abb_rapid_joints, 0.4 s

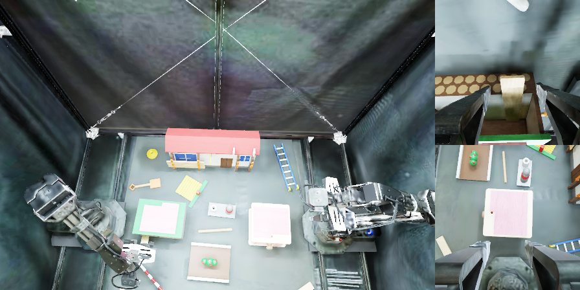R joints 0 -50 20 0 92 0, -4 -302 343, 1 46 -89, 100 1 1, 38. L joints -42 -7 48 19 64 41, -77 274 54, 38 -3 -93, 9 100 0, 55. Camera -216 4 1238, 43 -1 -90, 2 -100 2
T_ROB_R: MoveAbsJ [-0.4,-50.3,19.8,0.3,92.1,0.1], vmax, fine, tool0;
T_ROB_R: g_MoveTo 37.6;
T_ROB_L: MoveAbsJ [-42.4,-7.3,47.6,19.4,63.8,41.1], vmax, fine, tool0;
T_ROB_L: g_MoveTo 55.1;

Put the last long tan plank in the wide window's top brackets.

T_ROB_R: g_MoveTo 38.0;
T_ROB_L: MoveAbsJ [-41.3,-6.4,48.3,19.6,62.4,41.3], vmax, fine, tool0;
T_ROB_L: g_MoveTo 47.3;
